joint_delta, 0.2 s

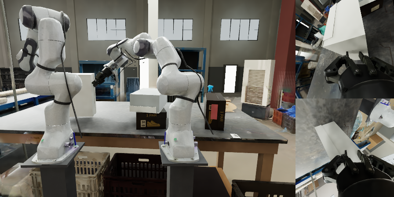R joints 28 42 8 -68 47 104 -63, 525 260 285, -41 65 -64, -86 -5 51, 44. L joints 2 5 38 -122 -55 107 -16, 517 489 283, 42 -63 -65, -86 -4 -51, 44. Camera -883 -130 437, 98 -2 -19, -2 -100 0

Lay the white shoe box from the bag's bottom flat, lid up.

R530461526447496513464501 L500301485300555575466501
